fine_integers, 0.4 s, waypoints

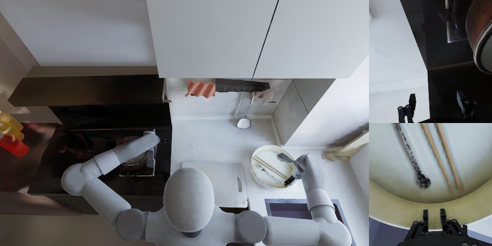R 292 -578 77, -5 -2 -100, 48 -88 -1, 20. L 496 193 217, 50 -5 -87, 11 99 0, 71. Camera -120 1 1307, 56 3 -82, 3 -100 -2
29194,-57792,7711,30356,7767,-831,2045,49647,19302,21729,1475,26165,-324,7060

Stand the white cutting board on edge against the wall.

29964,-56931,11806,30254,7936,-714,2052,49647,19302,21729,1454,26169,-317,7060
